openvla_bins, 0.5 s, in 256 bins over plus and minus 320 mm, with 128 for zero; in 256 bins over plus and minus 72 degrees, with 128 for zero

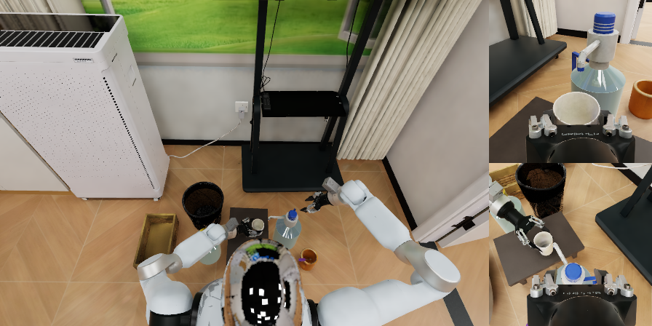R 287 204 1252, -48 31 82, 51 -66 55, 61. L 83 347 1442, 76 2 65, 45 71 -55, 68. Camera 1549, 2 -63 -78

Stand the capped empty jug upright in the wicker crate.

128 128 128 128 128 128 154 125 129 126 128 128 128 235
